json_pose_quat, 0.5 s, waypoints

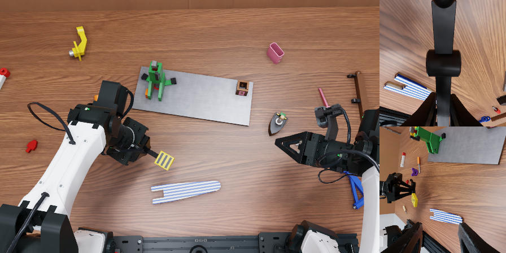R 223 -190 211, 39 73 -56, 9 -64 -76, 38. L 247 141 105, 0 -37 -93, 84 -51 20, 12. Camera 27 32 912, 33 -1 -95, -2 -100 0
{"right": {"position": [0.223, -0.190, 0.211], "rotation": [0.423, -0.883, 0.046, -0.198], "gripper": 0.038}, "left": {"position": [0.247, 0.141, 0.105], "rotation": [0.165, 0.864, 0.467, -0.088], "gripper": 0.012}}

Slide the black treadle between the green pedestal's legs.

{"right": {"position": [0.214, -0.169, 0.210], "rotation": [0.479, -0.856, 0.040, -0.190]}, "left": {"position": [0.272, 0.053, 0.135], "rotation": [0.235, 0.896, 0.362, -0.103], "gripper": 0.000}}
